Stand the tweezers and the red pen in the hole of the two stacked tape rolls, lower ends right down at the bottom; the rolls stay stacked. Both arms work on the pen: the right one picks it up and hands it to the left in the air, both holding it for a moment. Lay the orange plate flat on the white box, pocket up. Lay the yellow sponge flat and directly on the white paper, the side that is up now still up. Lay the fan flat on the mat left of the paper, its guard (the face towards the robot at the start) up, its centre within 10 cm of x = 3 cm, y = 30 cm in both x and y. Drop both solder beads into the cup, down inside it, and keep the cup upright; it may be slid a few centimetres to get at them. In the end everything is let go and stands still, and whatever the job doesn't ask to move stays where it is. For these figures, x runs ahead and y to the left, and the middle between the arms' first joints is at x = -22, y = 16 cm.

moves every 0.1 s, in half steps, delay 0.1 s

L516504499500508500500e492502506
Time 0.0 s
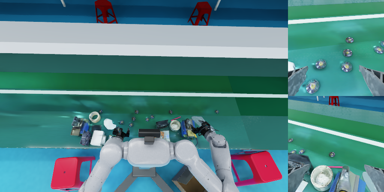C563 R610791333470557576593501537082e607725215 L461827334512561579599500484082e425752219

L558516491498532502500e473506523
L599532473494560504500e450510547
L613552444488580509500e433508568
L596568413485590517500e426502582
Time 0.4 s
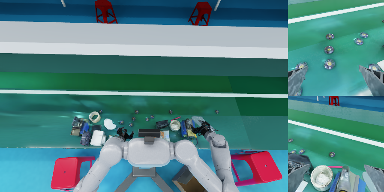C563 R610791333470557576593501537082e607725215 L479833328539565566586501448082e418753227

L554580389479590523500e428494586
L508580385477580525500e438486579
L475566405481562525500e451482567
L471542439487538519500e470486542
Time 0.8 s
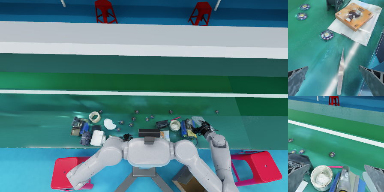C563 R610791333470557576593501537082e607725215 L484848305554580527544501410082e406752240

L485516477494514508500e487494519
L496504496
hold
hold
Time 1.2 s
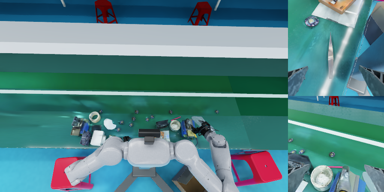C563 R610791333470557576593501537082e607725215 L483850302553582522538500407082e404751244

hold
hold
L504520506500500500460
L509536510500498500460
L513538511500496498460
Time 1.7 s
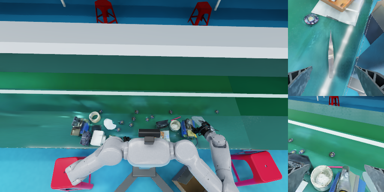C563 R610791333470557576593501537082e607725215 L483854303552582522538500408049e405753244

L510522507500498498479
L508516506502498500492
L508518506
L508518506
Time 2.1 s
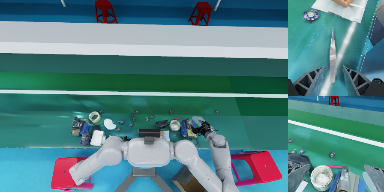C563 R610791333470557576593501537082e607725215 L484859304552582523540500408029e408757244

L506514506
L506512504
L506510504
L506510504500498498500
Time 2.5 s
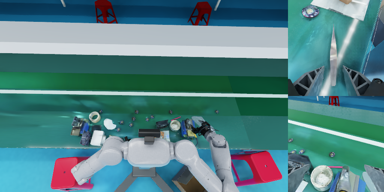C563 R610791333470557576593501537082e607725215 L485861305552582523540501408029e410760245

L506510504
L506510502
L504504504
hold
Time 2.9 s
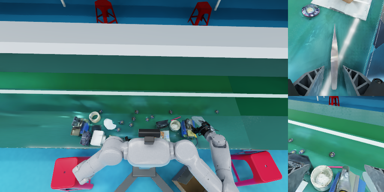C563 R610791333470557576593501537082e607725215 L486863306553582524541500409029e411761245

hold
hold
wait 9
L500502498500500500471
L500502498500500500471
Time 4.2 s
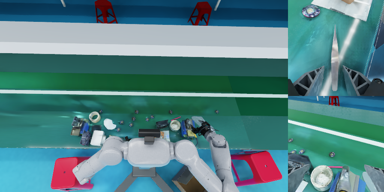C563 R610791333470557576593501537082e607725215 L486863306553581524541501409015e411761245

L500502496498500500485
L500502496498500502493
L500502496498500502493
L500502496500500500493
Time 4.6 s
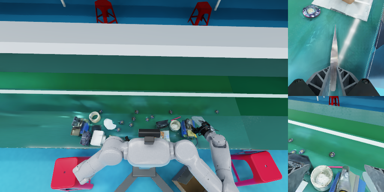C563 R610791333470557576593501537082e607725215 L486863306552582524541500409009e411762245

hold
hold
L500466496
L500432496
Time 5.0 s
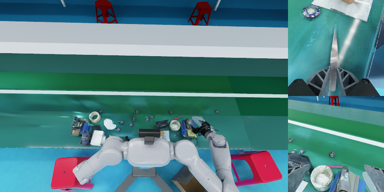C563 R610791333470557576593501537082e607725215 L486861305552582523541500409009e410759245

L500410504
L500410504
L502444502
L502480502
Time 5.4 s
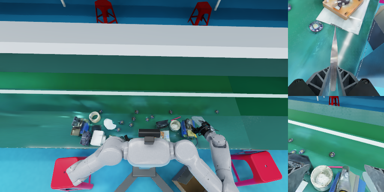C563 R610791333470557576593501537082e607725215 L486846305552582524541500409009e405753244

L500496502
L500496504
L500496504
L500496504
L502496502
hold
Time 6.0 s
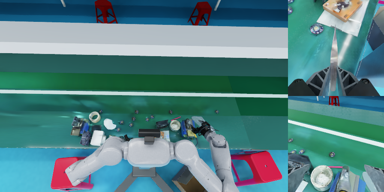C563 R610791333470557576593501537082e607725215 L486846305552582524541500409009e404752244

hold
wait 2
L481490523500506508493
L462482544503510514493
L455474562507512516493
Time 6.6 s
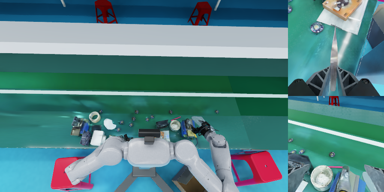C563 R610791333470557576593501537082e607725215 L482844309549584522538502407009e403751247

L472482539505508512493
L472482543505508512493
L462480548503512514493
L453474562507512518493
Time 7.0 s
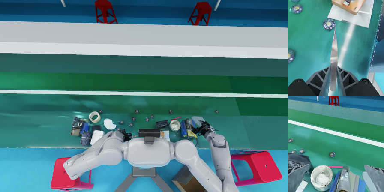C563 R610791333470557576593501537082e607725215 L475840317543588520530507405009e400749253

L468482544507508512493
L470482542505508512493
L460482546503510516493
L451478559507512518493
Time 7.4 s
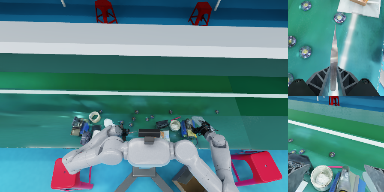C563 R610791333470557576593501537082e607725215 L468836326535592520523512403009e397747260

L466486540505508512493
L464486538503508512493
L454486542503512516493
L445482557507514520493
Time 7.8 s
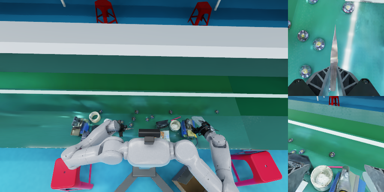C563 R610791333470557576593501537082e607725215 L460833334527594520514516402009e396745266

L468488536505508512493
L468488534505508514493
L454488538503514520493
L448486547505514520493
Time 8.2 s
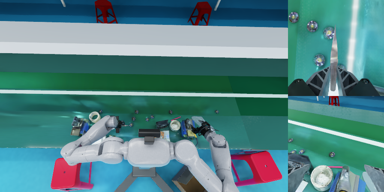C563 R610791333470557576593501537082e607725215 L451831342518596520504520402009e395744271

L448486547507514520493
L444488545505516522493
L446488543505514520493
L446486545505512520493
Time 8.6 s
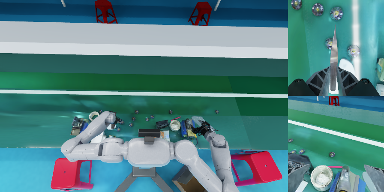C563 R610791333470557576593501537082e607725215 L441828351506597523490523403009e395743275

L442488543505514522493
L446488543505514520493
L446490541505514520493
L444488545505514522493
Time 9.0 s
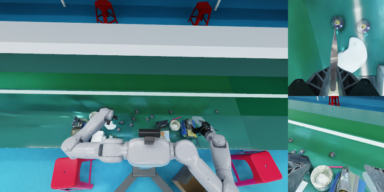C563 R610791333470557576593501537082e607725215 L429826359494596526476524406009e395742279

L448490541505514520493
L448490541505514520493
L442490539505516522493
L454492534503512520493
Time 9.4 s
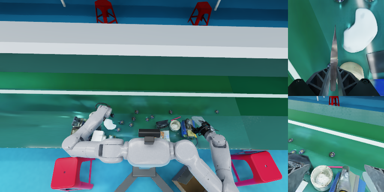C563 R610791333470557576593501537082e607725215 L417823367482593531461522411009e395742281

L450494533505514520493
L446496537505518522493
L449498527503512520493
L451498525505510518493
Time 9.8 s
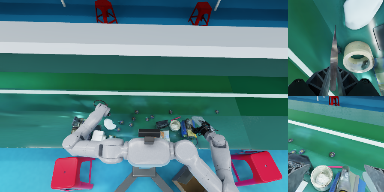C563 R610791333470557576593501537082e607725215 L406822374472589536449518416009e396742282

L443500527505514520493
L439502523503514520493
L437504519503514522493
L439506517503514522493
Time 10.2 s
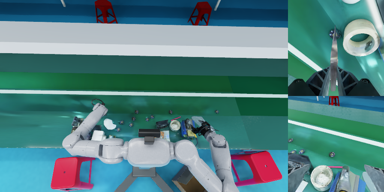C563 R610791333470557576593501537082e607725215 L395822379464583543438513423009e395742283

L446506511503512520493
L468504506503506512493
L474506503500506508493
L472506505501508510493
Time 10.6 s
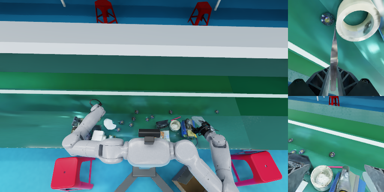C563 R610791333470557576593501537082e607725215 L387823382459578548432509427009e395741282

L470506502501506510493
L478506501500504508493
L482504501500504508493
L486504501500504506493
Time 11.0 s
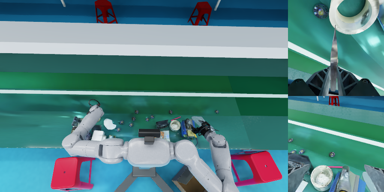C563 R610791333470557576593501537082e607725215 L382823383456575550429505430009e395741282

L488506501
L486504501500502504493
L488504501500504506493
L488504501500504506493
